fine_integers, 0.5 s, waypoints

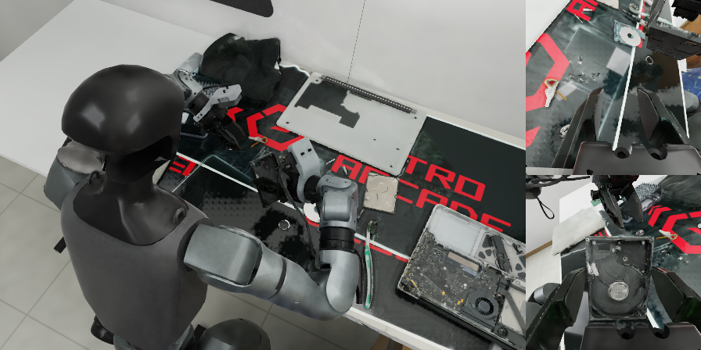R 266 -75 105, 15 90 -41, 90 -30 -33, 70. L 322 31 88, -4 -83 -56, -92 -19 35, 36. Camera -205 -305 864, 50 26 -82, 47 -88 0
26620,-7482,10510,-18266,-10444,-8596,6993,32186,3078,8779,18485,-12438,6114,3622

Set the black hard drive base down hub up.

26519,-5327,6078,-21564,-15330,-5638,5902,35008,7290,4760,22534,-16191,4252,3494
